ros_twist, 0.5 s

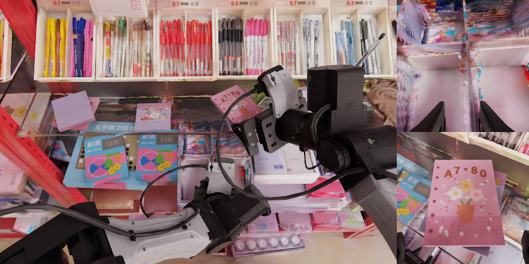R 338 -118 289, 68 42 -60, 53 -84 0, 98. L 291 -40 85, 82 3 -57, -2 -100 -7, 29. Camera 5 8 712, 57 -2 -82, -2 -100 1

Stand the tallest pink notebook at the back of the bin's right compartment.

right_twist: {linear: {x: 0.006, y: 0.005, z: -0.022}, angular: {x: 0.00, y: 0.00, z: 0.00}}
right_gripper: {position: 0.098}
left_twist: {linear: {x: 0.000, y: 0.000, z: 0.000}, angular: {x: -0.01, y: 0.00, z: 0.00}}
left_gripper: {position: 0.030}
